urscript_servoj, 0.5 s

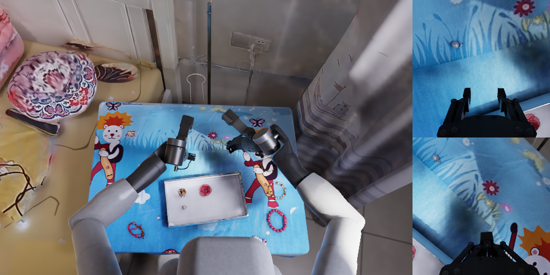R joints 52 28 -64 -72 44 52 14, 551 -71 103, 37 38 -85, 72 -69 0, 0. L joints -47 26 61 -81 -107 51 60, 504 99 84, 32 -7 -94, -21 -98 0, 41. Camera 25 36 1281, 42 -1 -91, 1 -100 2
servoj([0.9098, 0.4814, -1.1171, -1.2580, 0.7706, 0.9092, 0.2437]) # right
rq_move(255) # right
servoj([-0.8133, 0.4619, 1.0689, -1.4160, -1.8706, 0.8881, 1.0547]) # left
rq_move(110) # left

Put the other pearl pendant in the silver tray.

servoj([-0.9863, 0.3569, 1.1344, -0.9869, -1.7397, 0.9641, 0.7546]) # left
rq_move(116) # left
